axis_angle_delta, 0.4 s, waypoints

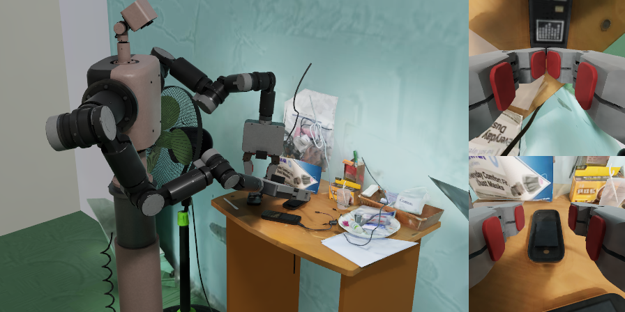R 556 105 48, 48 78 -41, 84 -53 -3, 71. L 415 197 15, -8 5 -100, -100 3 8, 9. Camera 530 -1713 842, -10 93 -34, 99 11 0

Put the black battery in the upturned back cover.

right position: -0.7 -1.2 2.6; rotation: 0.42 -0.77 0.48 0.1; gripper: 10.6
